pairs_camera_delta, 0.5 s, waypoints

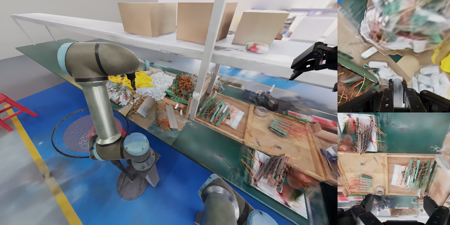R 404 -85 296, 27 30 91, -83 -40 38, 87. L -336 -240 1035, -1 65 76, -21 -75 63, 15. Camera 716, 0 -69 -73

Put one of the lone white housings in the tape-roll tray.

R: position x=+0 y=+0 z=+0 rotation rx=+0.0 ry=-0.1 rz=+0.0 grip=+1 | L: position x=+94 y=+48 z=-108 rotation rx=-0.1 ry=+1.0 rz=-0.9 grip=-1
